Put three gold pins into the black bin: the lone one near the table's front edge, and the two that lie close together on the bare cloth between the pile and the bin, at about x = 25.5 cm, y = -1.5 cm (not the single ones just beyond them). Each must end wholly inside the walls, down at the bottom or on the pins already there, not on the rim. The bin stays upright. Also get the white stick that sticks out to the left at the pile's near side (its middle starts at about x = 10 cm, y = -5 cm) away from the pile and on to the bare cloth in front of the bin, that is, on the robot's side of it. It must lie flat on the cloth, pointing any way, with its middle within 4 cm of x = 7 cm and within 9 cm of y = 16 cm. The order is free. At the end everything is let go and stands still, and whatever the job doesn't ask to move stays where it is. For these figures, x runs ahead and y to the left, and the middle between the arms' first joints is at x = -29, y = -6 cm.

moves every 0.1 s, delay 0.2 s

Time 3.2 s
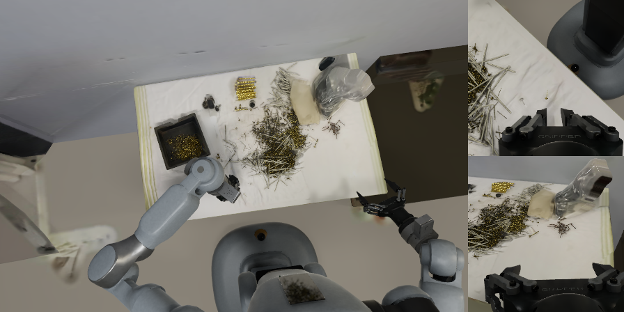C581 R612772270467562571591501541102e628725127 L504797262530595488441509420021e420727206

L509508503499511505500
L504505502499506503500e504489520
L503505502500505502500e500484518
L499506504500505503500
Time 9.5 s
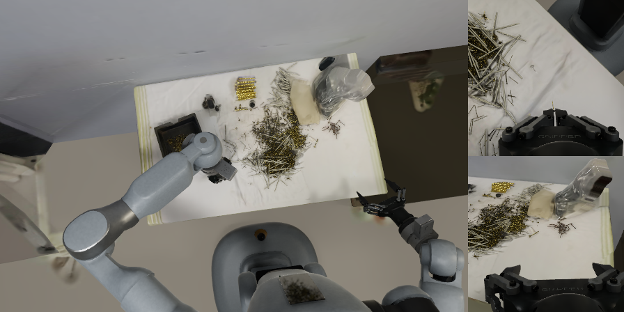C581 R612772270467562571591501541102e628725127 L492793276520597485445499416004e416692228

L473491525501484501496
L473493524501485501496
L473495524501485501496
L473496525501484501496
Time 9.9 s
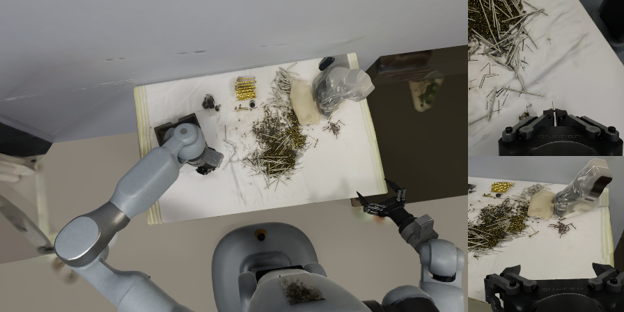C581 R612772270467562571591501541102e628725127 L482790285521597490464498407004e413691225

L473497526501484501496e498493499
L473499526501485501496e499494500
L471501525501485501496
L473506524501485501496
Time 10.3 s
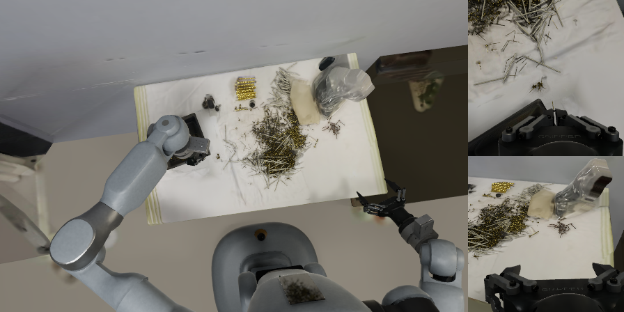C581 R612772270467562571591501541102e628725127 L472789294522597495485498401004e412689223

L473511523501484501496
L479517518500486500496
L484518514500488500496
L488516511500490501496
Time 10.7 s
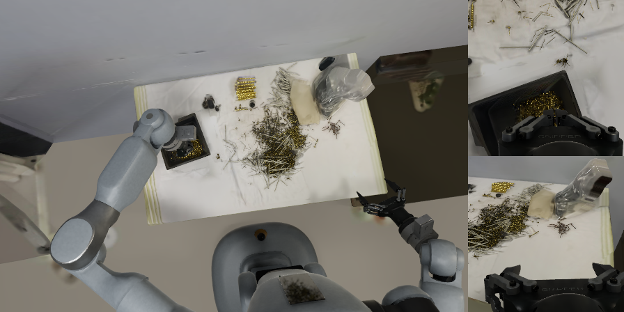C581 R612772270467562571591501541102e628725127 L462792302521598500506499400004e412690224

L493508507501495501496
L495506505501496500496
L495507505500495500496
L493509505500495500496
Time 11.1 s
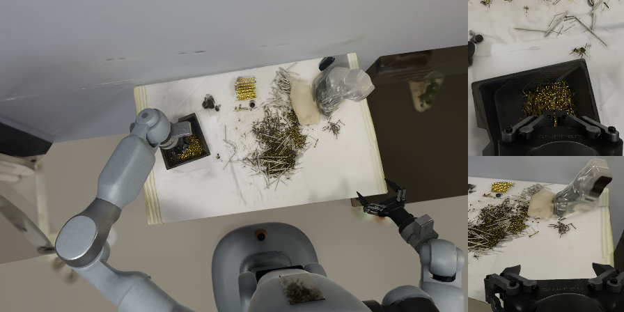C581 R612772270467562571591501541102e628725127 L458797306521598503517499401004e413693224

L496507506501496500496
L496506504500497501496
L497505503500497500496
L497504504500497500496
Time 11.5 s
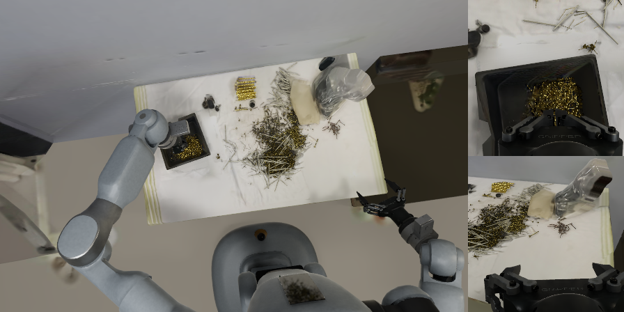C581 R612772270467562571591501541102e628725127 L456800307520598504523499403004e414694224

L495505503500497501496
L497504504501497500496
L499503502
L498501501
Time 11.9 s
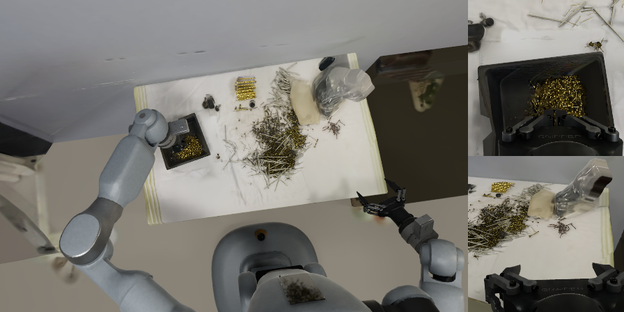C581 R612772270467562571591501541102e628725127 L455802308520598505526499404004e414695225

L498500502
L498500502
hold
hold
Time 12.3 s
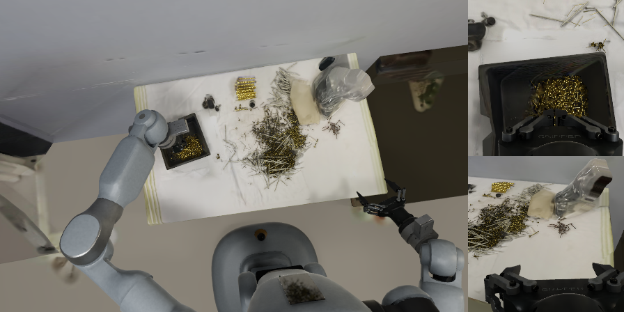C581 R612772270467562571591501541102e628725127 L455802308520598505527500404004e414696225

hold
L500499501500500500514
L500499500500500500511
L500497500500500500509
L501496500
L509484501500493500500
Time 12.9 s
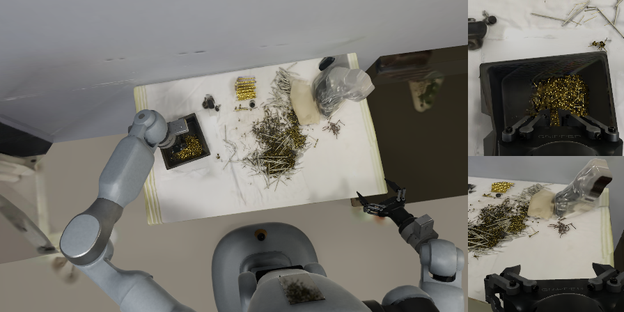C581 R612772270467562571591501541102e628725127 L454802308520598505528500404014e414696225

L517474502500486500500
L526471504502484499500
L529475503502484499500
L528482500501485501500
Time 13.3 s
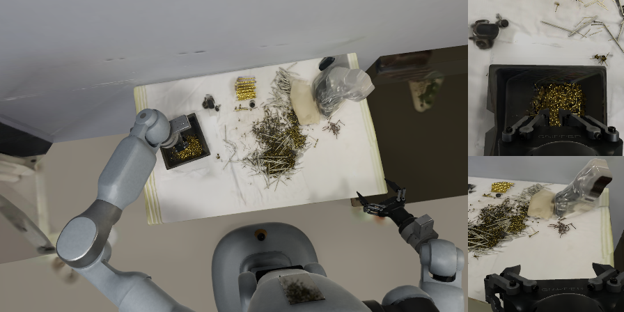C581 R612772270467562571591501541102e628725127 L458796309519598508542499409015e414692225

L525486501500482503500e529415534
L526492500500480503500e533435530
L527497500500479503500e532456526
L530503499500481502500e527478521
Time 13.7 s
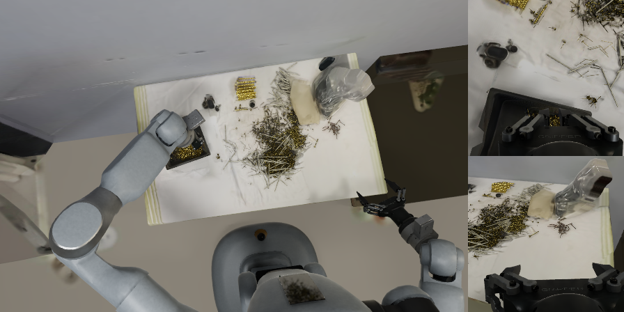C581 R612772270467562571591501541102e628725127 L472789311520597514561499421015e419670233

L532507499500484501500
L531511500500484500500
L534513500500484499500
L534515500500484499500e526503520
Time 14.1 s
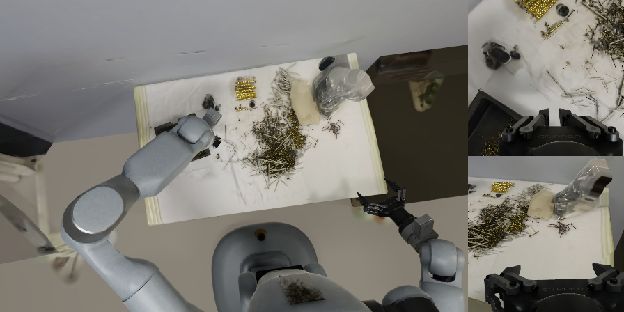C581 R612772270467562571591501541102e628725127 L484790312513597520582501443015e429662242

L533515501501484500500e531500522
L516509501501492501500
L513509500500493500500
L516510501500489500500e519503512
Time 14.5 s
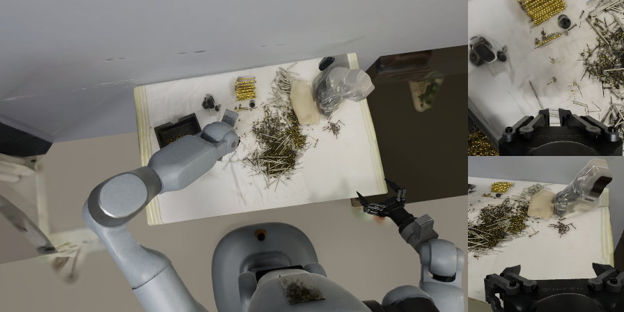C581 R612772270467562571591501541102e628725127 L497796313509597523593500463015e438665249

L521511501500491500500e522503513
L509506502500495501500
L504507502500495500500
L506507502501494500500
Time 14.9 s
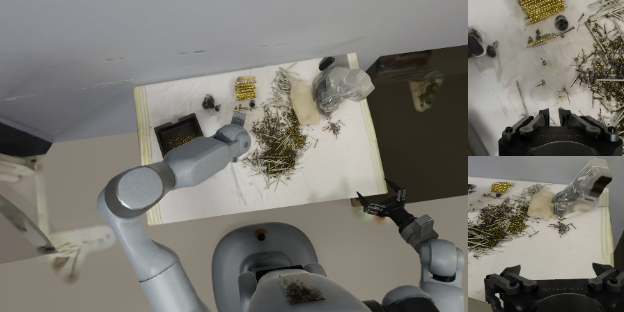C581 R612772270467562571591501541102e628725127 L503799313506597524597500475015e444666253

L507508500501495500500
L507506500500496500500
L505505501500497500500
L505504502501497500500
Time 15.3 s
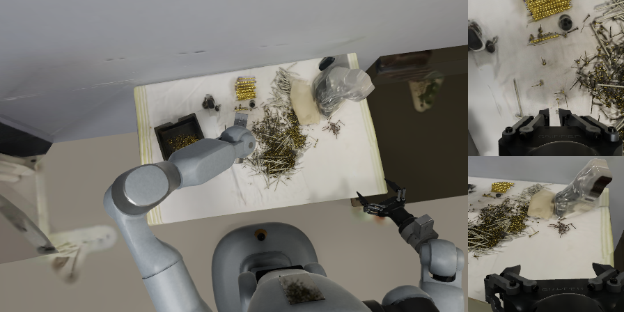C581 R612772270467562571591501541102e628725127 L505802313504597525599500483015e446669254

L503505501500497500500
L504505500500498500500
L504504501500498500500e497512499
L503502500e496510499
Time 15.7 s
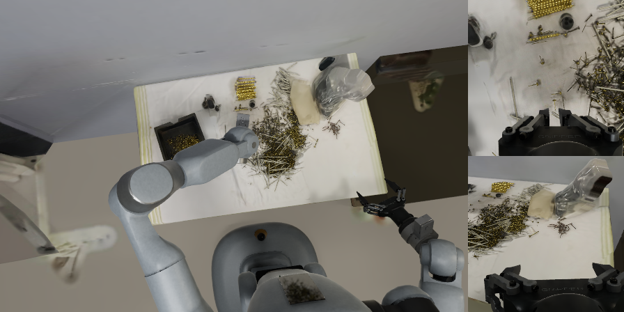C581 R612772270467562571591501541102e628725127 L506804314503597525599500487015e447671255

hold
hold
hold
hold
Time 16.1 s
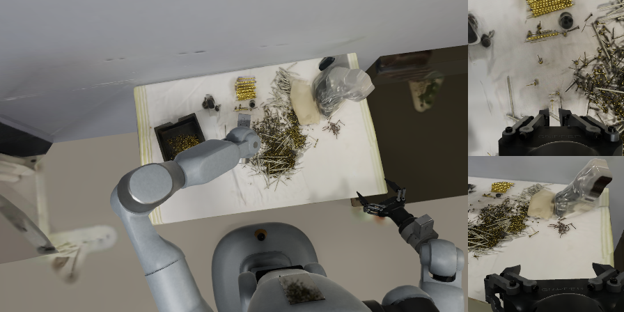C581 R612772270467562571591501541102e628725127 L507805314503597525599500489015e447674255

L499502504
L498505508
L500505506
L501504501
L502503499e496508498
L502504499e496509498
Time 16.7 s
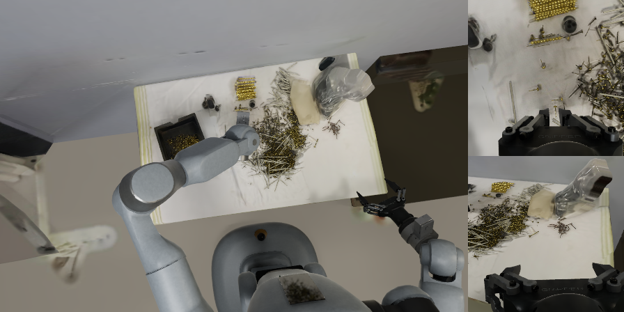C581 R612772270467562571591501541102e628725127 L506806316503597525599500489015e448675255

L500503499500499499485
L500503499500499500485
L500502498500500500492
L501502498
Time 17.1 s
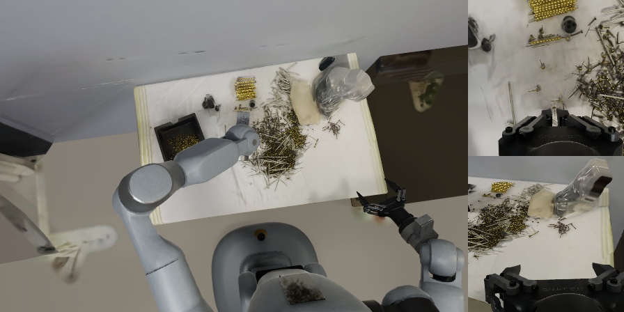C581 R612772270467562571591501541102e628725127 L507807316503597526599500489006e447677255

L501500498
L502498497
L501492497
L499487499
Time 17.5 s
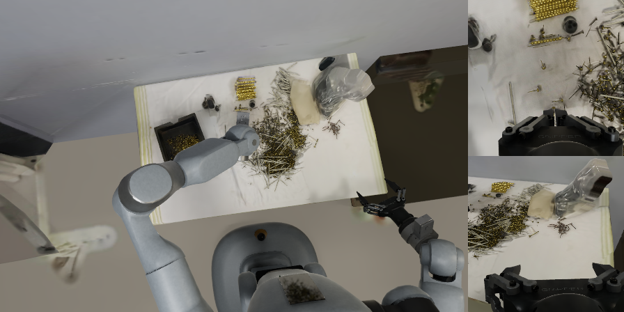C581 R612772270467562571591501541102e628725127 L507807316503597526599500489004e446677255

L495478499
L491473497
L495482498e487494493
L500495498e494503497
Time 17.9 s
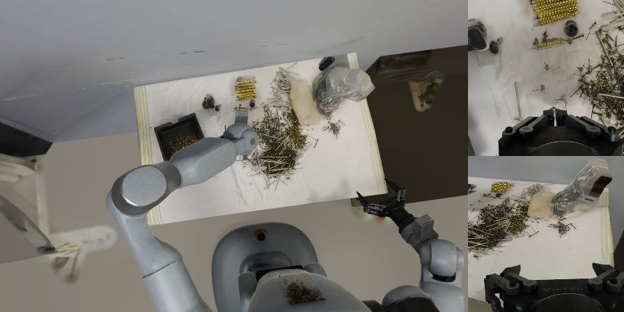C581 R612772270467562571591501541102e628725127 L505802316503597526599500489004e444674254

L503502496
L501501498
L501500498
hold
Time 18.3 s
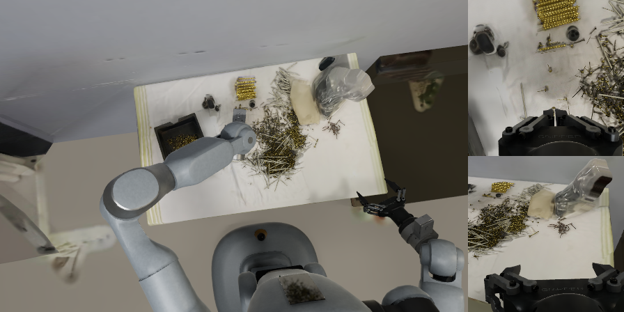C581 R612772270467562571591501541102e628725127 L504797316503597526599500489004e441672252

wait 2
L489496498499505500496
L477491498499509500496
L469488500500510501496
L472488497499511500496
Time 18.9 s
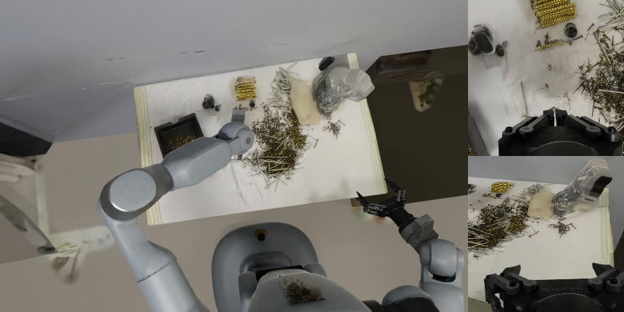C581 R612772270467562571591501541102e628725127 L501796315504597525599500484004e439671251

L473489496499510500496
L470489497499510500496e491477489
L472491496499511500496e495475491
L468492498500510501496
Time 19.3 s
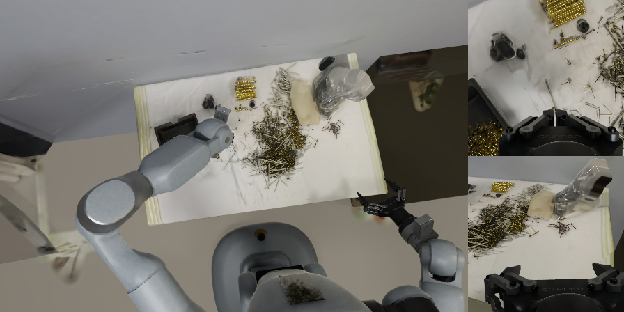C581 R612772270467562571591501541102e628725127 L489792314508597523595500469004e431666244

L468496497499510501496
L468497497499510501496e495486492
L468498499499509500496e500484495
L467500500499510501496
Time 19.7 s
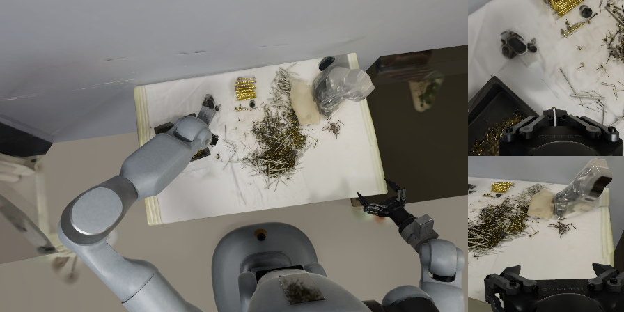C581 R612772270467562571591501541102e628725127 L477789313511597521588500453004e427659240

L468506500499510501496
L469510500500510501496
L475516499500509501496e509497507
L482519498499507500496e514497512
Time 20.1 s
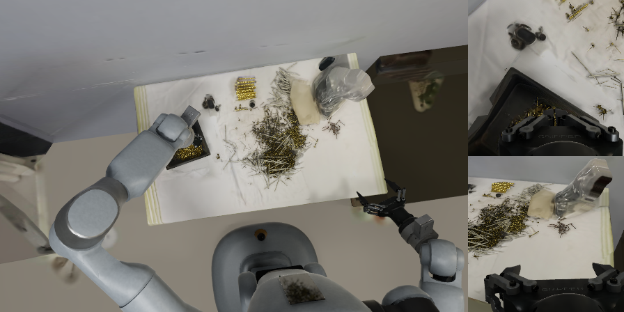C581 R612772270467562571591501541102e628725127 L466789312513598518581500441004e427656238

L486515500499506501496
L489508501500503501496
L494508499499503500496
L496508500499503500496e510500508
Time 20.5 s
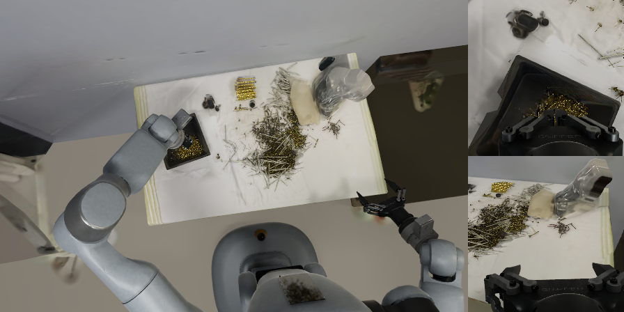C581 R612772270467562571591501541102e628725127 L458796312514598516573500432004e430656241

L494510500500503501496e511500509
L495507500500503501496
L495506499
L497506500499502500496
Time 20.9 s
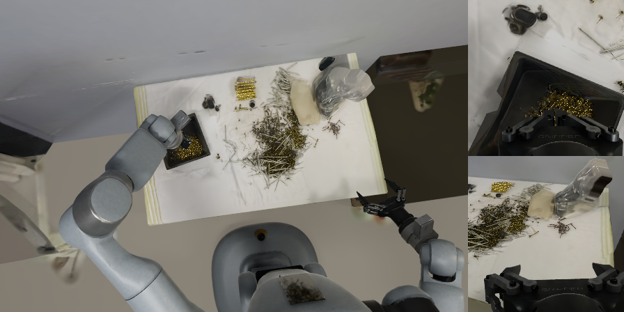C581 R612772270467562571591501541102e628725127 L457799312515598515570500429004e432656243

L497506500
L496505500500502500496
L497504499
L498503499e505499503
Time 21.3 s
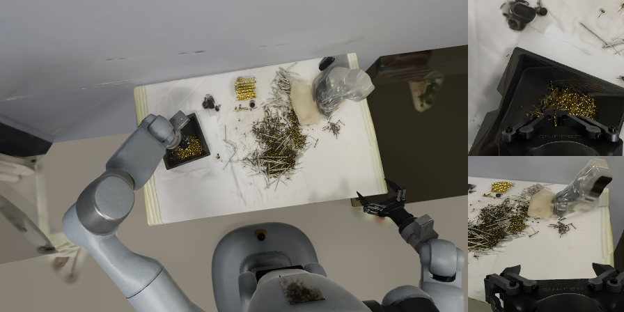C581 R612772270467562571591501541102e628725127 L455801312515598514569500427004e433658244

L499502500e505499503
hold
hold
hold
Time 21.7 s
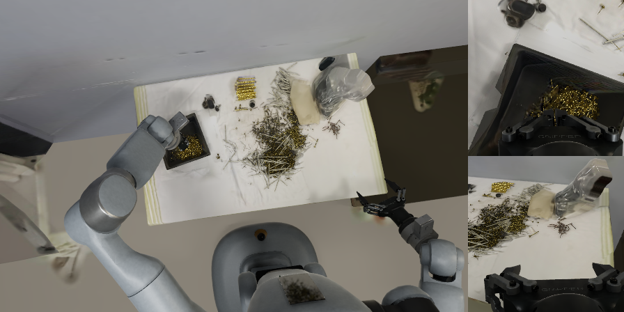C581 R612772270467562571591501541102e628725127 L455803311515598514568500427004e434658245

hold
L500499500500501500514
L500499500500501500511
L499497500500500500509
L500496500
L506486501500504500500
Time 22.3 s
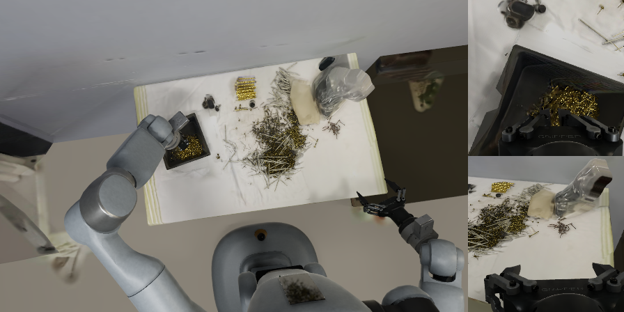C581 R612772270467562571591501541102e628725127 L455802312516598514568499426014e434657245

L513477500500508500500
L519474503501510499500
L522477501500510499500
L525484501499510500500
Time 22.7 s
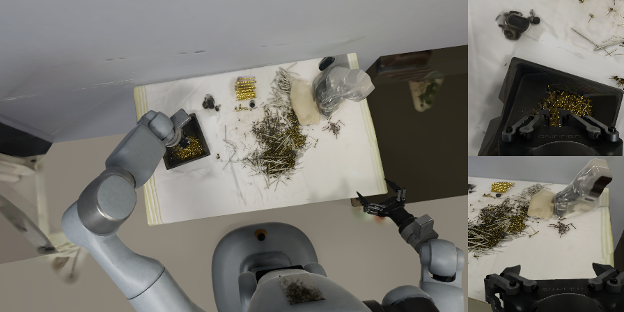C581 R612772270467562571591501541102e628725127 L457797312516598513563500423015e435654244

L529487503500510499500
L531493503501510499500e508500505
L530497503500510499500
L534503502499510499500
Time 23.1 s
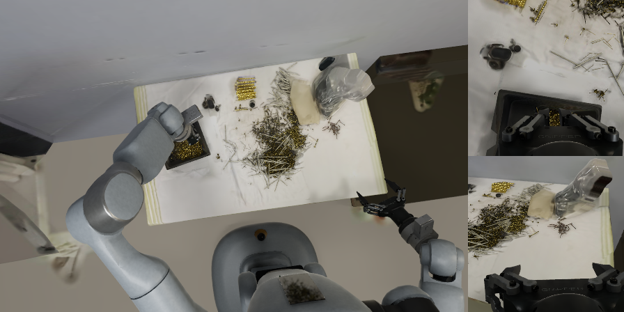C581 R612772270467562571591501541102e628725127 L468789314519598511550500413015e440649246

L531506505500510499500
L530508504501510499500
L528509504501510500500e509514509
L529511504500510499500e509517510
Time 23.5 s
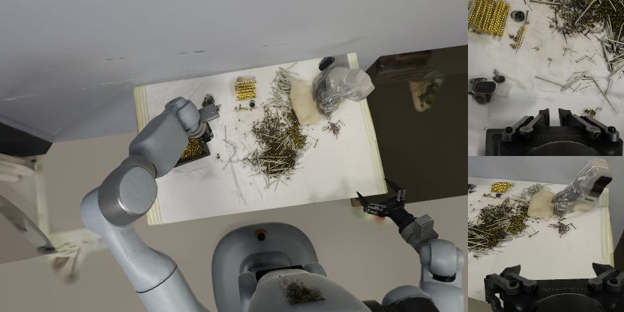C581 R612772270467562571591501541102e628725127 L481790315522597508537499407015e445651250

L530512504500509498500
L528514505500509499500
L528514505500510500500
L516508504501506500500e503515505
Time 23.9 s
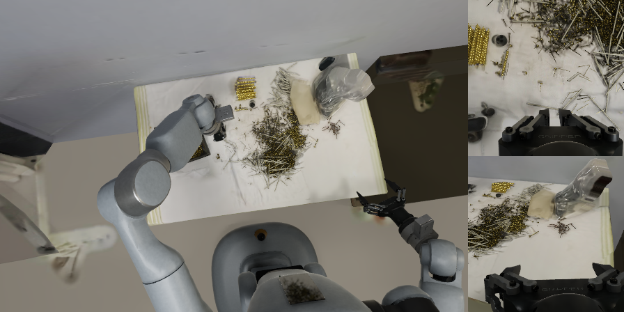C581 R612772270467562571591501541102e628725127 L493794317524597505523499403015e450657254

L513507503501504500500e498515502
L514509502500504499500
L519510500499506499500
L510506502500504500500
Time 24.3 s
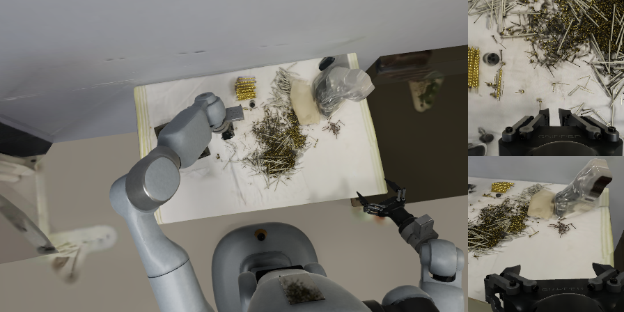C581 R612772270467562571591501541102e628725127 L501798318524597503514500401015e453662257

L505506503500503500500e498512501
L505508502500503499500e496514501
L506508501500502499500
L504506501
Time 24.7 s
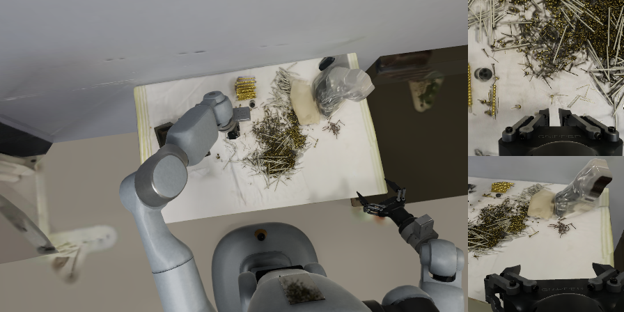C581 R612772270467562571591501541102e628725127 L505801319525597501507499400015e456666258

L505505500500502500500
L504505500e496511500
L503505500500502500500e495512499
L504505500
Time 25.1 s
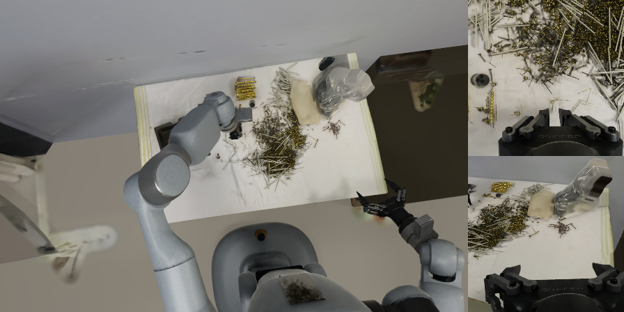C581 R612772270467562571591501541102e628725127 L507803319525597501504500400015e457670259

L502504500500501499500
L501502500
hold
hold
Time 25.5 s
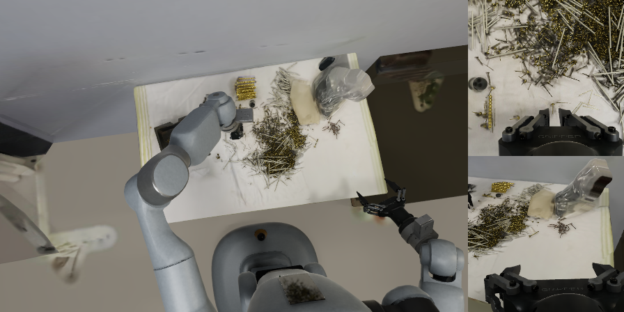C581 R612772270467562571591501541102e628725127 L508805319526597500502500400015e456673259

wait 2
L502503500
L503506501
L502506501
L501503501
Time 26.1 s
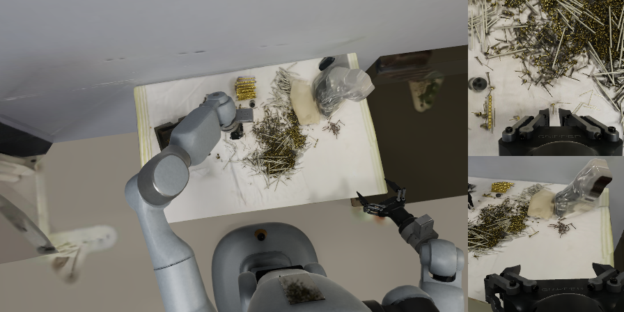C581 R612772270467562571591501541102e628725127 L508806319526597500502499400015e456673259

L500502501
L500502500e494508498
L500503500500500501485e493509498
L500503499500500500485
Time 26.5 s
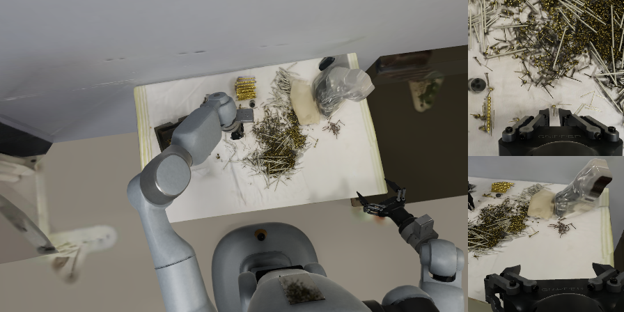C581 R612772270467562571591501541102e628725127 L509807320526597500502500400015e457675259

L500502497499500500492
L500502498
L500500498
L500498499
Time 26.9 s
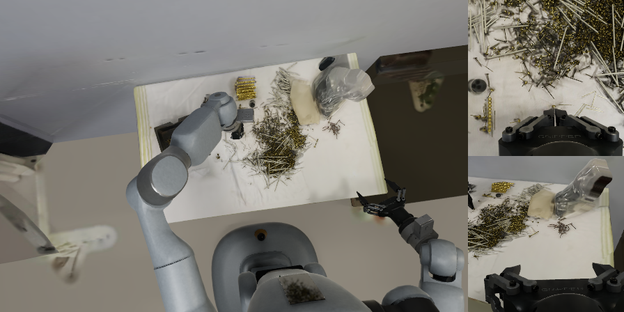C581 R612772270467562571591501541102e628725127 L509807320526597500502500400004e455677259

L499492499e491499497
L498486499e487496495
L495478498
L492473497
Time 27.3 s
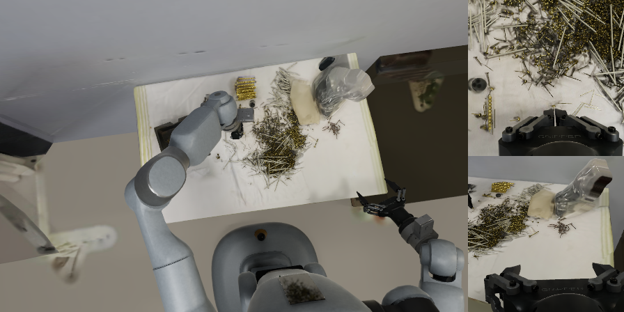C581 R612772270467562571591501541102e628725127 L508805320525597500502499400004e454676258

L494481499
L499494499
L501501497
hold
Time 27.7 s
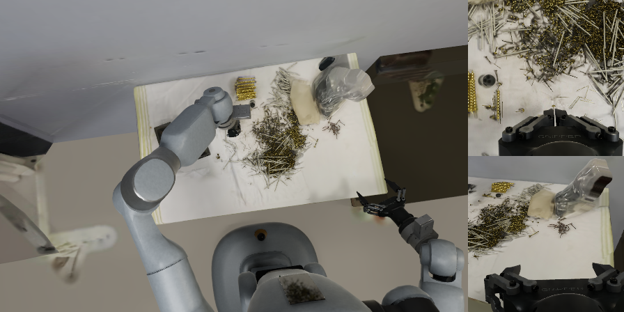C581 R612772270467562571591501541102e628725127 L506797320525597500502500400004e449672256

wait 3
L487496497
L474491497
L466487498501498501497
L469487498
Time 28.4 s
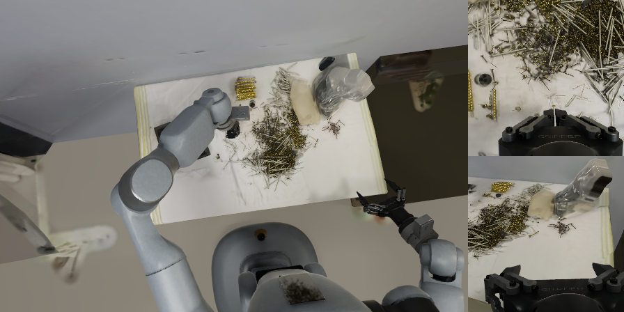C581 R612772270467562571591501541102e628725127 L503797318526597499502499400004e447671255

L470488496
L469489497500499501497e479496487
L468490497e479499487
L471490497500498500497
